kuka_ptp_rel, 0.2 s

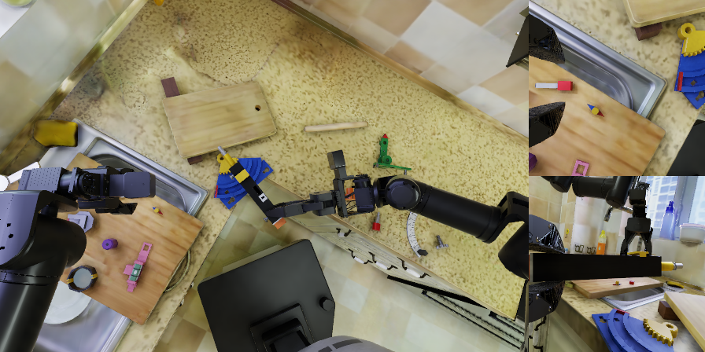R joints -35 -59 68 -97 -116 29 32, 363 -42 113, 19 97 -12, 15 -15 -98, 32. L joints -69 50 -74 -82 -6 12 -78, 529 260 91, 2 -18 -98, -94 32 -7, 49. Camera 363 79 799, 13 -20 -97, -36 -92 14

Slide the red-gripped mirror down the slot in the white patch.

R: PTP_REL {A1 -0.18, A2 0.24, A3 0.13, A4 0.26, A5 0.52, A6 0.16, A7 0.17}
R: GRIP(0.0)
L: PTP_REL {A1 -0.61, A2 -0.75, A3 -0.47, A4 1.22, A5 -0.69, A6 -0.21, A7 -1.20}
L: GRIP(50.3)
